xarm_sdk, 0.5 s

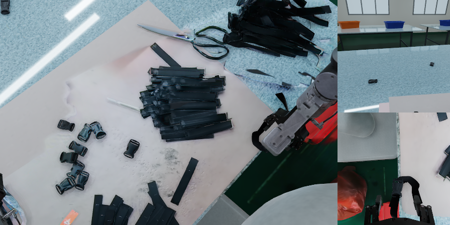R 149 -330 73, 2 29 -96, 100 -5 1, 61. L 561 221 147, 94 -16 -29, -16 -99 2, 69. Camera 179 30 985, 21 -23 -95, -74 -68 0
right.set_servo_cartesian([148.7, -330.0, 72.5, 179.7, -16.8, 87.2])
right.set_gripper_position(747)
left.set_servo_cartesian([561.4, 221.3, 147.3, 176.5, -73.4, -6.1])
left.set_gripper_position(850)

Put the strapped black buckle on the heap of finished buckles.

right.set_servo_cartesian([148.7, -324.1, 57.6, 178.0, -14.8, 85.5])
right.set_gripper_position(481)
